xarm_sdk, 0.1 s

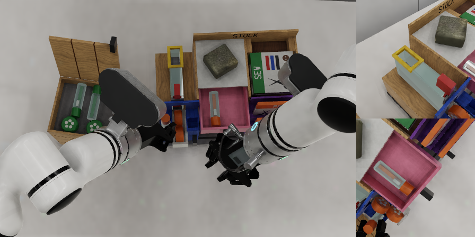R 302 -49 160, -8 33 -94, -69 -70 -19, 22. L 388 47 112, 45 -36 -82, -64 -77 0, 24. Camera 165 10 905, 28 1 -96, 5 -100 0
right.set_servo_cartesian([301.5, -49.1, 160.2, -168.8, 16.8, -41.5])
right.set_gripper_position(302)
left.set_servo_cartesian([388.3, 47.1, 111.7, -179.7, -35.2, -39.7])
left.set_gripper_position(332)

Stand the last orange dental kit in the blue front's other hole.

right.set_servo_cartesian([310.0, -50.4, 159.5, -166.6, 9.0, -35.4])
right.set_gripper_position(301)
left.set_servo_cartesian([382.5, 50.6, 123.1, -179.8, -35.1, -39.6])
left.set_gripper_position(427)
